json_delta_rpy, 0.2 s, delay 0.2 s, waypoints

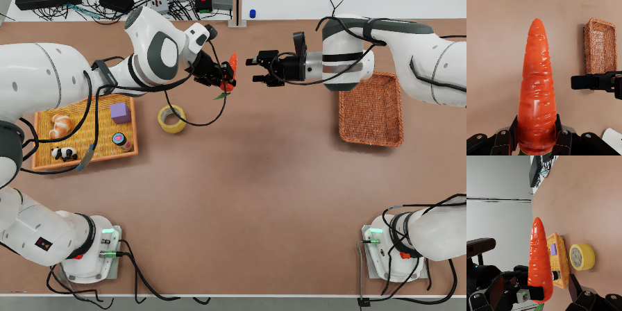R 488 -27 294, 18 93 -31, -6 -30 -95, 80. L 457 44 267, 1 -62 -79, -16 -78 61, 42. Camera -71 22 1042, 34 1 -94, 0 -100 -1

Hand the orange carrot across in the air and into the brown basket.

{"right": {"position": {"x": 10.1, "y": 45.0, "z": -15.0}, "rotation": {"roll": -0.6, "pitch": -0.1, "yaw": 0.3}}, "left": {"position": {"x": 0.4, "y": -0.5, "z": 0.5}, "rotation": {"roll": -0.2, "pitch": 0.1, "yaw": 0.0}, "grip": 0.03}}
